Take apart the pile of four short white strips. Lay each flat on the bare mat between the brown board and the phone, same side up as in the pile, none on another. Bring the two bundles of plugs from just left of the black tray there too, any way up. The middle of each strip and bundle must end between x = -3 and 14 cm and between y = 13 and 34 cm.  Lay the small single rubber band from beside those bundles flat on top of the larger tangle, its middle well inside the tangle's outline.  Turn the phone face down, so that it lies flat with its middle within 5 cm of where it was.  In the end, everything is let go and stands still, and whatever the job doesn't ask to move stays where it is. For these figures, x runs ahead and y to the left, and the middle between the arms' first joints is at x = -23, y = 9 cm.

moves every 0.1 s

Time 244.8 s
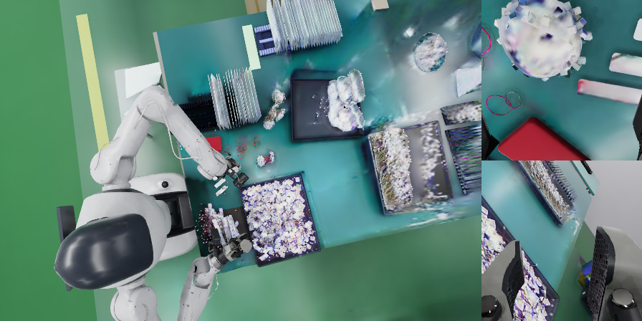C582 R509788206581487558526419447039e433772099 L488821282523597500433516427086e429718332

L507502510500499500506
L505508506
L504514503
L502520501
L504523500
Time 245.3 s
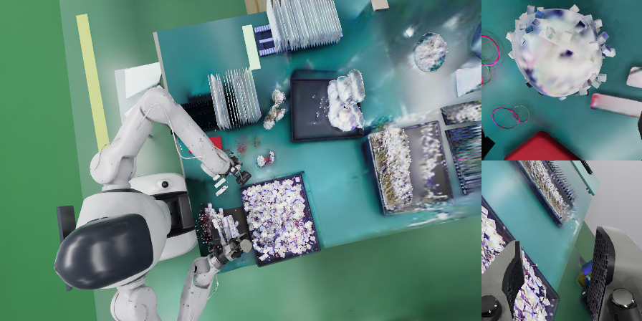C582 R509788206581487558526419447039e433772099 L491827284524597499434516427089e431721332

L504524501
L504524501e508518498
L503520501e505517499
L502515499
L502508499500500500491
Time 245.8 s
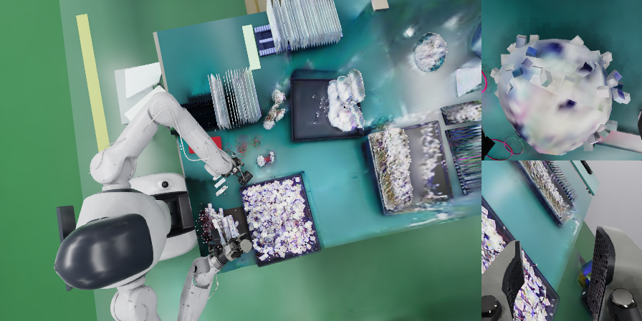C582 R509788206581487558526419447039e433772099 L492836284523597500434516427088e434727330

L501503499500500500491
L501500499500500500482
L501500499500500500482
L501500499500500500482
L500501500500500500482
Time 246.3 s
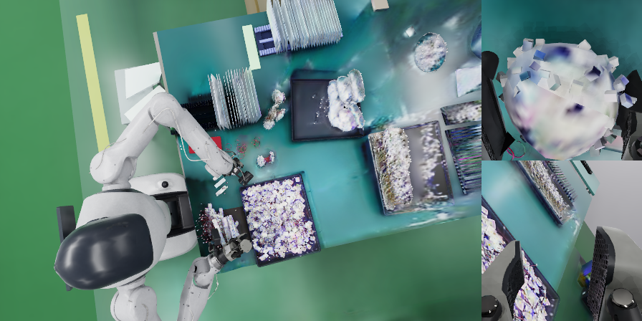C582 R509788206581487558526419447039e433772099 L493836284523597500434516427063e434727330

L498501500500500500482
L498501500500500500482
L499501500500500500491
L499501500500500500491
L499493500500500500491
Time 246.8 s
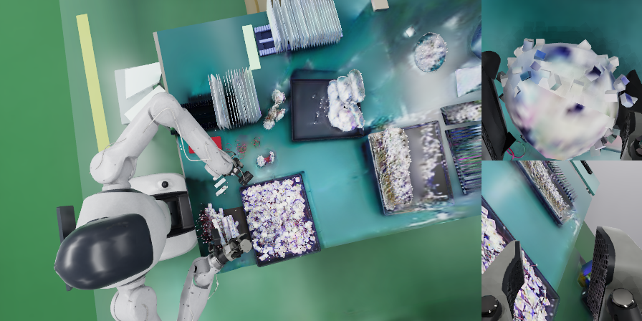C582 R509788206581487558526419447039e433772099 L493836284523597500434516427062e434727330

L499484500
L502474500
L505468500
L505478499
L505490500
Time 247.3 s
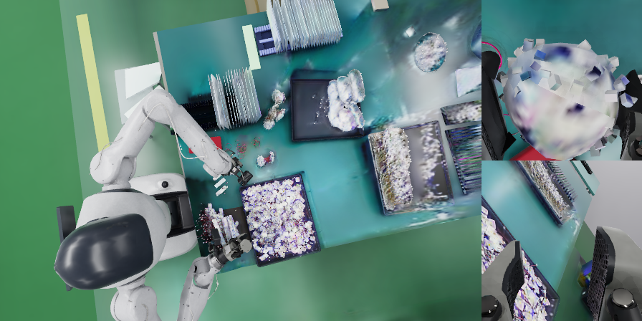C582 R509788206581487558526419447039e433772099 L492827284523597500434516427062e431723332

L503497500
L503497501
L503497501
L503497501
L502498500
L501498500
hold
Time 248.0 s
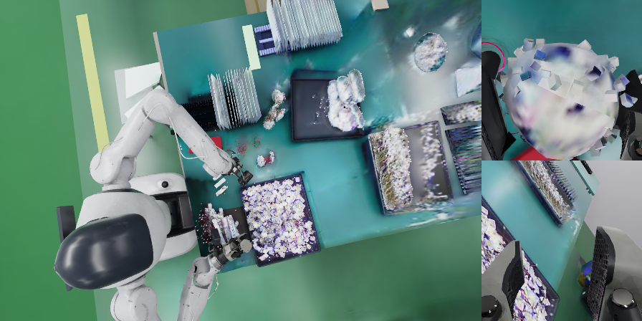C582 R509788206581487558526419447039e433772099 L492826284523597500434516427062e431723332

hold
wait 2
L493500493
L485500486
L477500479
L473500476
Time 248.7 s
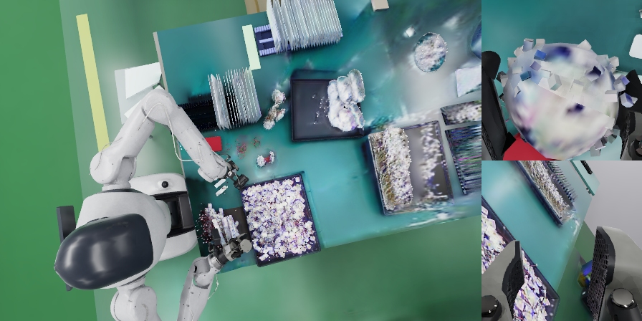C582 R509788206581487558526419447039e433772099 L486826279524597501435517426062e431723332

L479500481
L479500480499500501490
L476500478500498500490
L471501473e507510497
L470502473500500501490e508512496
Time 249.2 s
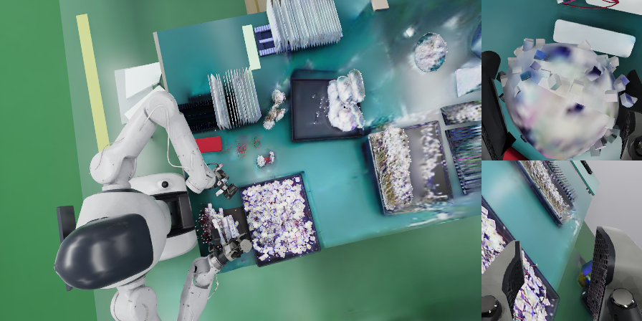C582 R509788206581487558526419447039e433772099 L474826268524597502437517424062e433724330

L470502473499499501490
L469502473499499501490
L481502483
L482503482
L479504480500499501490
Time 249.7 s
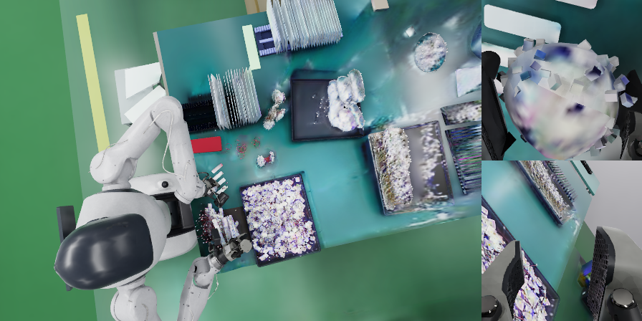C582 R509788206581487558526419447039e433772099 L465826260525597502439517422062e438727327

L475505477
L484504486
L490509491
L493513493
L492514494
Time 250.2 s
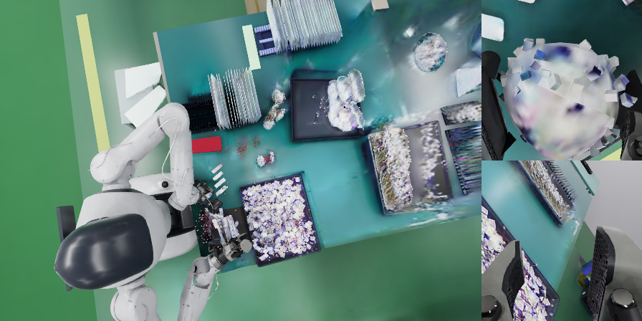C582 R509788206581487558526419447039e433772099 L457830252523597501439516423062e443731322

L493513496
L495511497
L497509499
L498509500
L499509501
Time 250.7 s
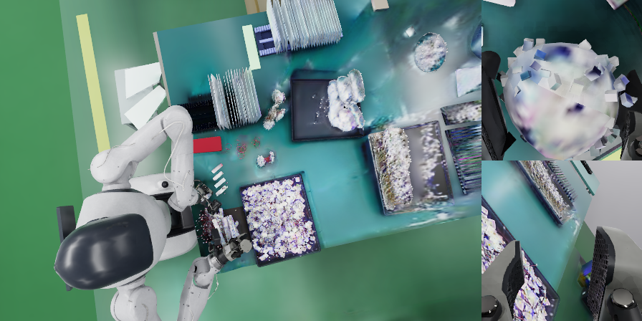C582 R509788206581487558526419447039e433772099 L455834251523597501439516423062e444735320

L499509501
L499508500
L498505500500500500522
L499503500500500500522
L498502500500500500516
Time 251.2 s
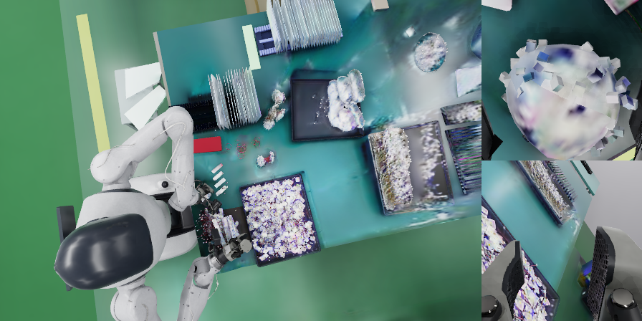C582 R509788206581487558526419447039e433772099 L456836251524597501439516422080e444736320

L498502500
L498502500
L498502500
hold
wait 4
L500489500
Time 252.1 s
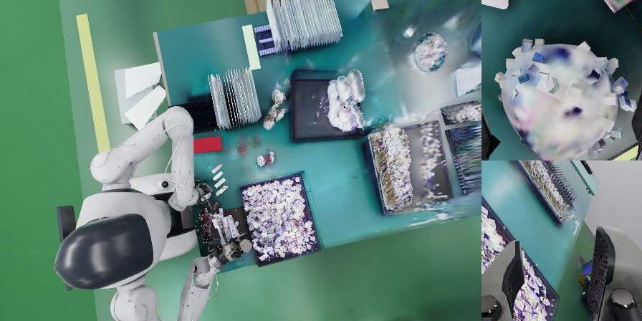C582 R509788206581487558526419447039e433772099 L455836252523597502439516423082e444736320

L500478500
L505463500499499499500
L506455501499498499500
L519468508499494499500
L531484514498490499500
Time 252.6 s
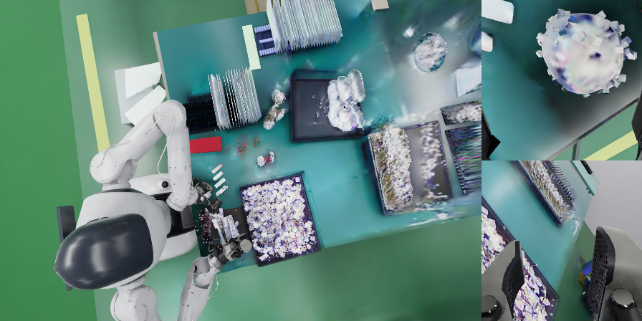C582 R509788206581487558526419447039e433772099 L458821254522598502443514419082e440727324

L535492519499488499500
L535495519498488499500
L534498518498487499500
L533500519498486500500
L532501518498486500493
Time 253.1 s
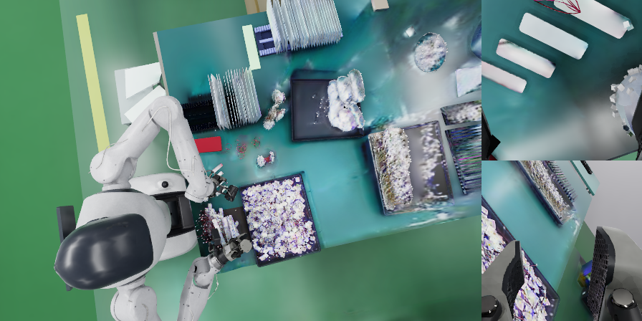C582 R509788206581487558526419447039e433772099 L475821263522598504462512408081e436728328

L534500519498485500493
L528500515498487500495e498510503
L528500515498487500494e499511503
L530501517497485500495
L526500515498487500500
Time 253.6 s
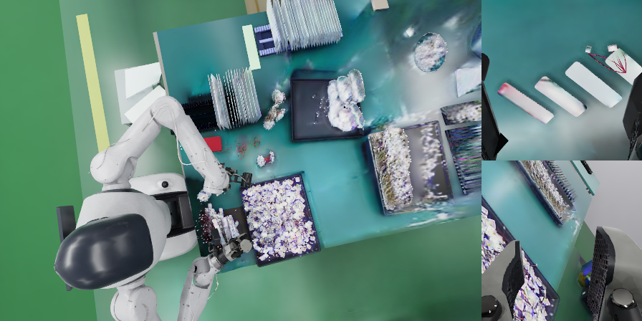C582 R509788206581487558526419447039e433772099 L488821270520598505483509402072e436732329

L526501515498487500495
L530501516497486500495
L526500515498488500500
L526500514498488500494
L529501515498486500495
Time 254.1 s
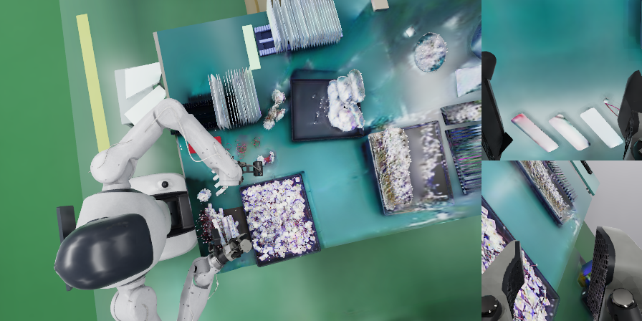C582 R509788206581487558526419447039e433772099 L503822278518598507507506400064e438735327

L527500515498487500500
L527500514498488500495
L530501516498487500495
L529501516498487500500
L529500516498488500500
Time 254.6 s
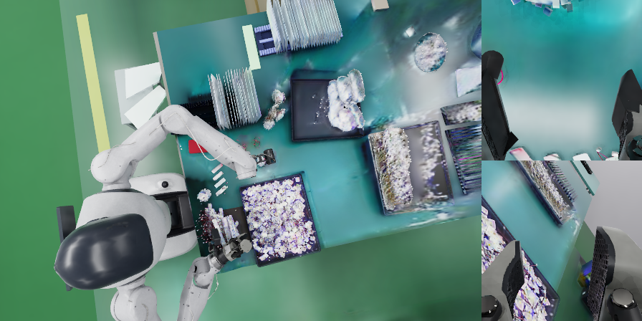C582 R509788206581487558526419447039e433772099 L517823286517598508529503404059e443738322

L528500515498489500500
L525500513498490500500
L520501510498492500500
L517500508498494500500
L513500507499496500500
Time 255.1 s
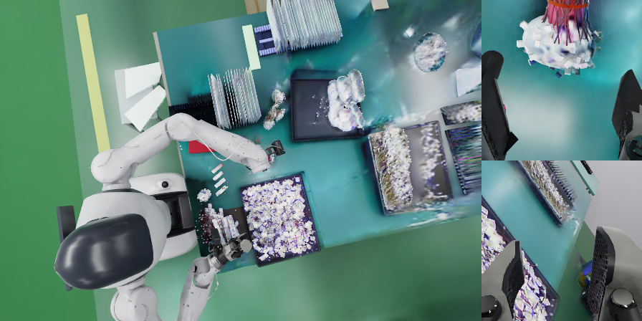C582 R509788206581487558526419447039e433772099 L528823292515598508542501409059e447741315

L511499505499497500500
L508500504
L507500504499498500500
L506500503499497500500
L506500503
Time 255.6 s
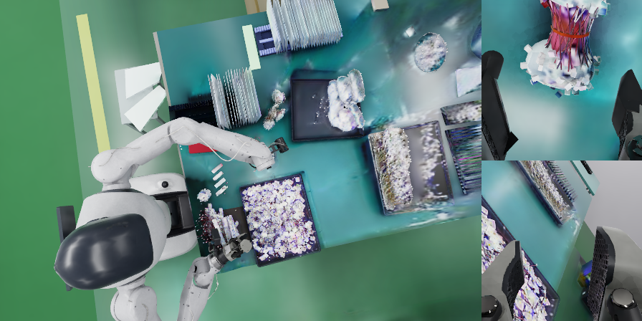C582 R509788206581487558526419447039e433772099 L532824294515599508545500411059e449741312

L506500502499498500500
L505500503
L503499501
Le502496497
hold
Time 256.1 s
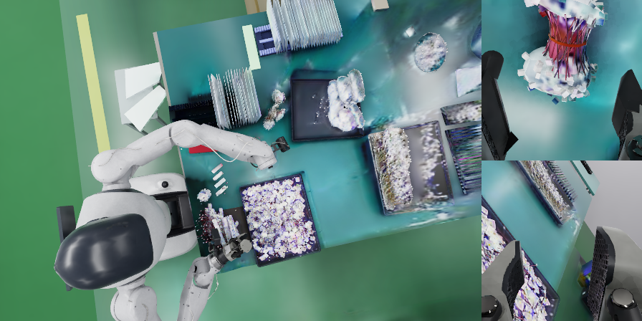C582 R509788206581487558526419447039e433772099 L533824294515599507547499412059e450742310

L501498502
L501498501
L501498500
L501498500
hold
hold
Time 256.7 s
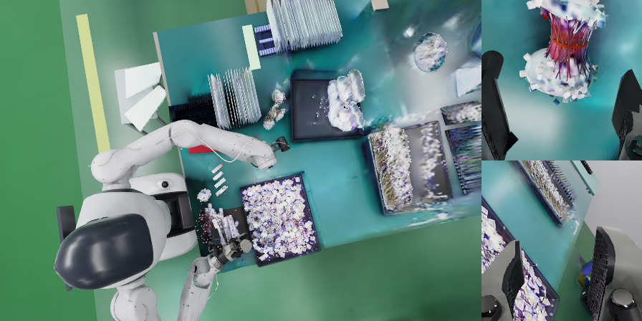C582 R509788206581487558526419447039e433772099 L533824294515599507547499412059e450742309

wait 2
L502509501500503500500
L503518502500506500500
L500529502501505501500
L499533502501504501500
L498528500
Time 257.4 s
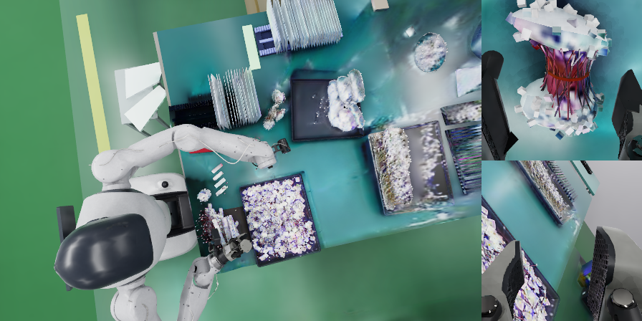C582 R509788206581487558526419447039e433772099 L535833295516599506540499408059e451746307

L497522501
L498513500500500501494
L499506500500500501494
L499502499500500500488
L498503499501500500488
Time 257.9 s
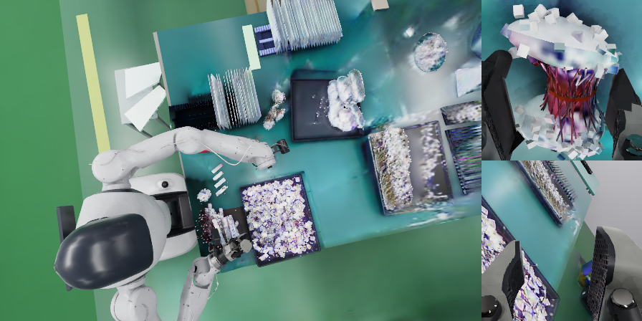C582 R509788206581487558526419447039e433772099 L535837295516599506540499408048e452749305

L498502499500500500488
L499502499500500501488
L499502499500500501488
L499502500500500500488
L499502500500501500494
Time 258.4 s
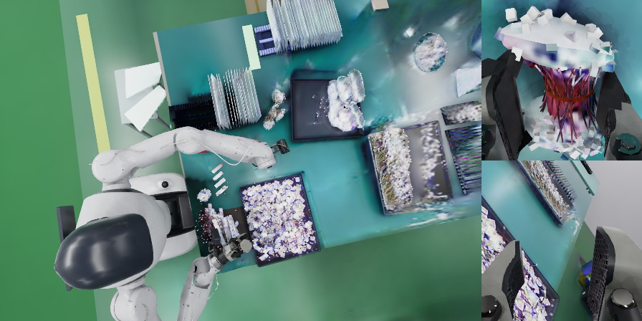C582 R509788206581487558526419447039e433772099 L535837295516599506540499408039e452749305

L499502500500500500494
L499494500500500500494
L499487500500500500504
L500478500
L502472501
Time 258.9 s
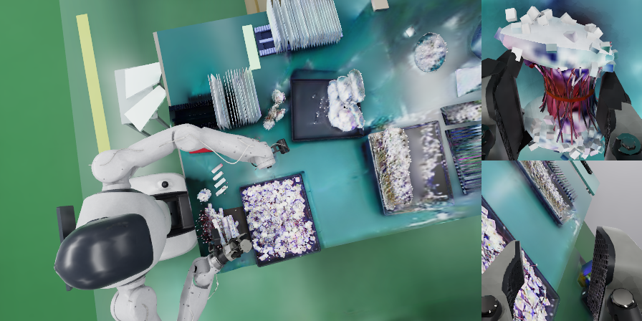C582 R509788206581487558526419447039e433772099 L534832295515599506540499408039e451746307

L502481501
L502492502
L500498501
L501498501
L501498501
L501498502
L501498501
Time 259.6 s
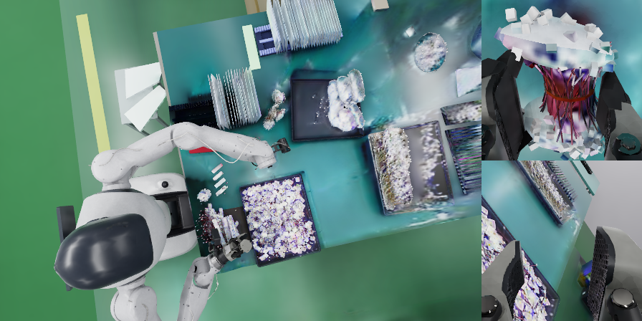C582 R509788206581487558526419447039e433772099 L534829295516599506540499408039e451744308

hold
hold
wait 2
L490500497
L479500494
L470500491500503501500
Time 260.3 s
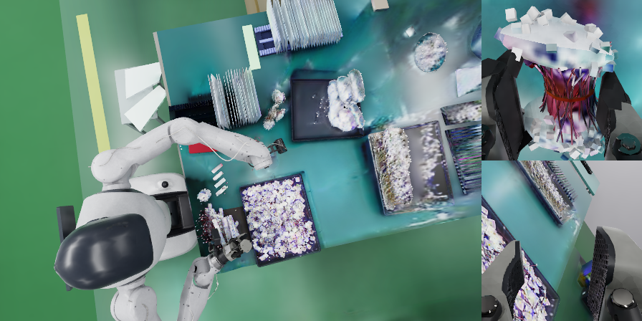C582 R509788206581487558526419447039e433772099 L529829294515599507540500408039e448742314

L466499489499505501500
L473499491499505500500
L473499492499508500500
L469498491500511500500
L465499491500512500500
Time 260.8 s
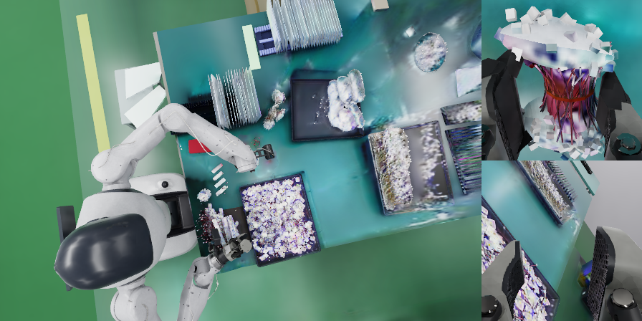C582 R509788206581487558526419447039e433772099 L513829290516599504526500403039e440739325

L465500491500513501500
L464500491500514501500
L471500493500512501500
L471500493500512501500
L467500492500515501500
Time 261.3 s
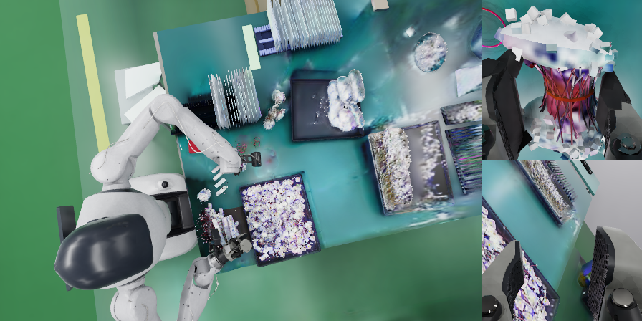C582 R509788206581487558526419447039e433772099 L497829286515599501502501400039e432736333

L473500493500512501500
L473500494500511501500
L469499492500514501500
L473500493500511501500e486502510
L474500493500511501500e486504509
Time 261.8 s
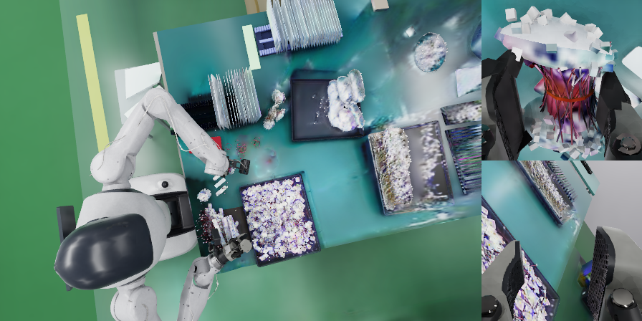C582 R509788206581487558526419447039e433772099 L483829283513599499480501402039e426735338

L468500490499513501500
L470501491499511501500
L470501493499511501500
L467500492500512501500
L465500491500512501500
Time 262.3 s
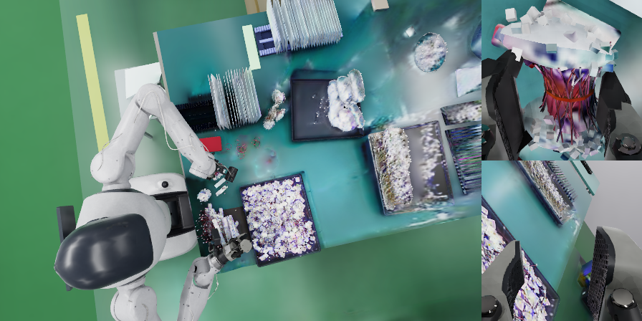C582 R509788206581487558526419447039e433772099 L469829280512599496461500408039e420735341

L465500490500509501500
L466501491500506501500
L469501492500505501500e487507506
L479500495499503500500e489507505
L485506495
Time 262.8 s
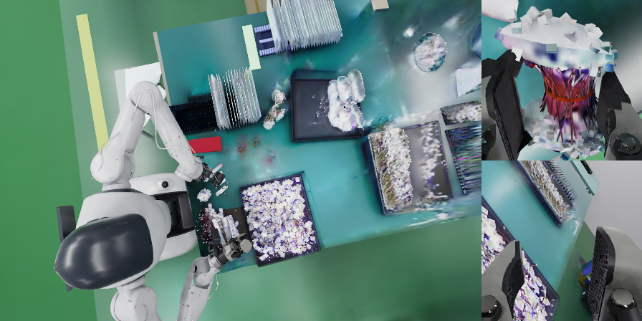C582 R509788206581487558526419447039e433772099 L454829276511599494451500413039e414736344

L489511496
L488512497
L490510497
L491508497
L494507497
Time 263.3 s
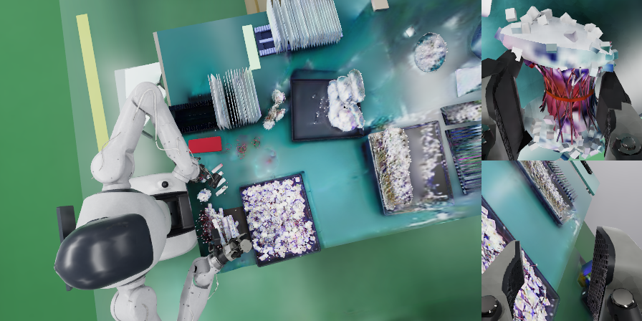C582 R509788206581487558526419447039e433772099 L450834275511599494451500413039e414738344

L496507498
L498508499
L498508500
L499507500
L499504500500500501522
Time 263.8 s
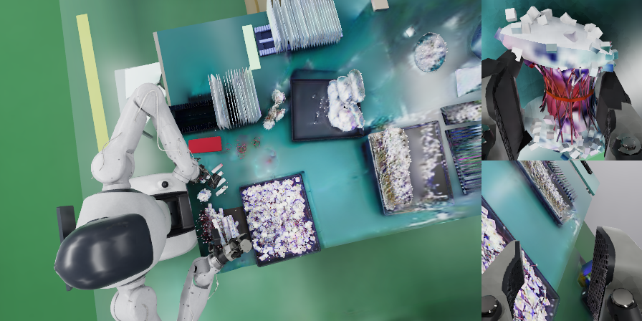C582 R509788206581487558526419447039e433772099 L450837275510599494450500413042e415739344

L499503500500500501522
L499502499500500500515
L498501499
L498501499
hold
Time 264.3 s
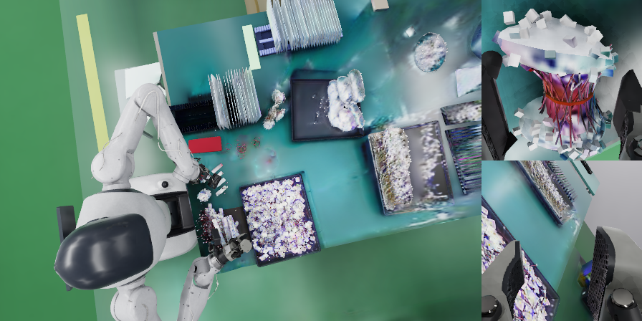C582 R509788206581487558526419447039e433772099 L450837275510599494450500413060e415739344

hold
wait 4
L500491500
L500482500
L504471500
L507466501500500500500
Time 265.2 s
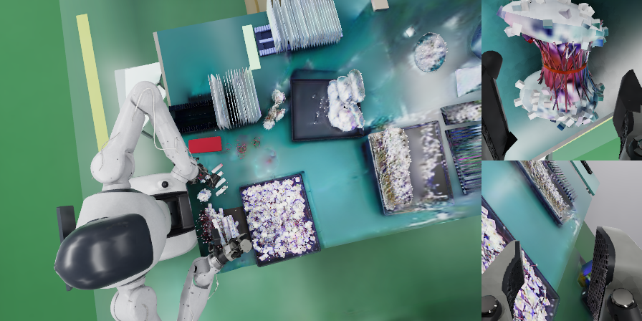C582 R509788206581487558526419447039e433772099 L449830275508599494450499413060e413736344

L517462504502500502500
L526461507503500504500
L533466509503500503500
L532472510503500503500
L526478508503500502500
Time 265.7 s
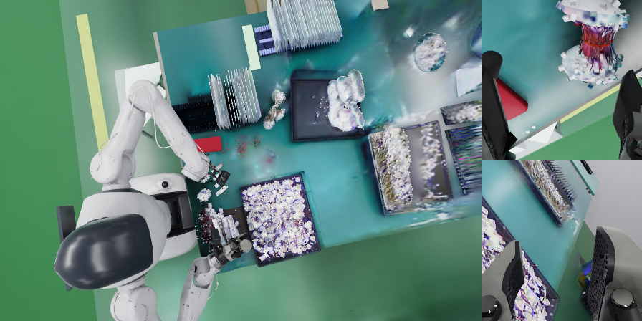C582 R509788206581487558526419447039e433772099 L459814279500600499450499413060e417730342

L523482506502500501500
L513490503
L506495501
L501498499
L502498499
L502498499
L502498499
L501498500
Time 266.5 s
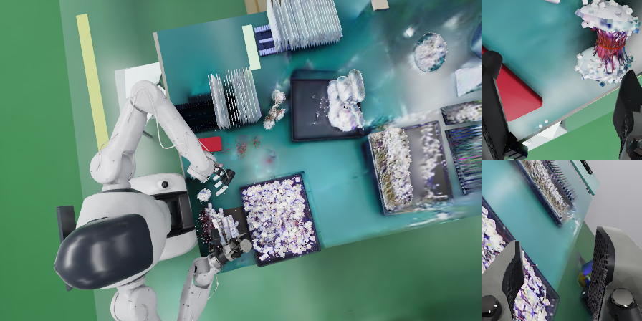C582 R509788206581487558526419447039e433772099 L464811280499600500450500413060e419728341

hold
hold
hold
hold
hold
